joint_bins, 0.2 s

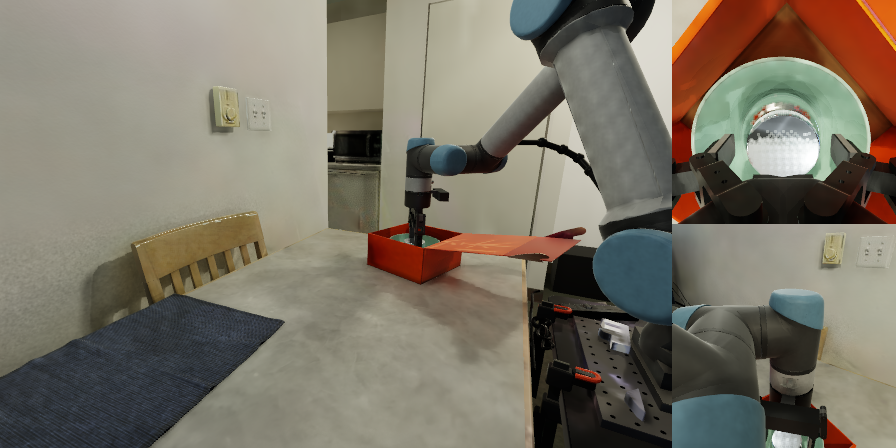R joints -224 -61 102 -131 -90 112, 523 -319 75, -1 1 -100, -41 91 1, 85. Camera 292 632 374, 45 -86 -25, -88 -47 0

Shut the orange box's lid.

128 116 121 147 128 128 255
